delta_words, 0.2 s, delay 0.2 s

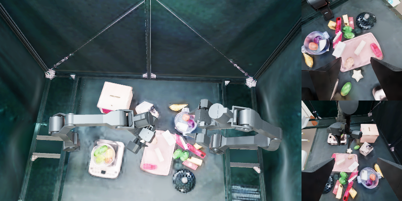R 154 1011 300, -75 65 13, 18 2 98, 86. L -12 1172 272, 50 84 -20, -53 11 -84, 59. Camera 1349, -1 93 37, 100 1 0

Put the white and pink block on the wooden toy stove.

R right 43 up 8 near 7 tipaway 0 L right 34 down 68 near 29 tipaway 8 cw 26 tipleft 13 close 13
